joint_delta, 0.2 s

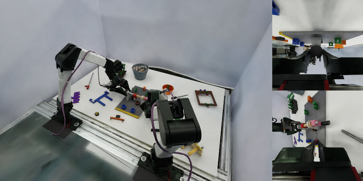R joints 33 73 22 20 -2 54, 265 -87 70, 69 49 -53, -2 -72 -70, 9. L joints -19 109 73 -43 29 -111, 335 74 67, -1 -52 -86, 100 0 0, 46. Camera -290 -340 692, 68 37 -63, 47 -88 -1

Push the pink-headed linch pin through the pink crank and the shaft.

R490504517507497502491 L500500500500500500455
